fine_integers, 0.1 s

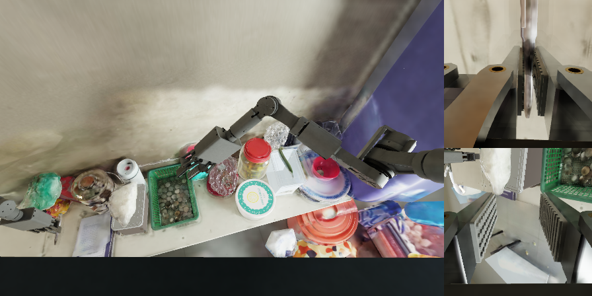R 381 113 354, -19 68 -71, 19 -68 -71, 34. L 286 672 47, 3 0 -100, 19 -98 0, 7. Base. Head 0 54. Camera 61 1 943, 58 0 -82, 0 -100 1
38137,11262,35450,-23386,-3195,1278,3435,28635,67159,4720,-31258,-3021,-457,681,0,0,0,-5,9474

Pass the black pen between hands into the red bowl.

38134,11245,35454,-23381,-3205,1276,3580,28340,67350,7050,-31357,-2553,-900,0,0,0,0,-2,9461
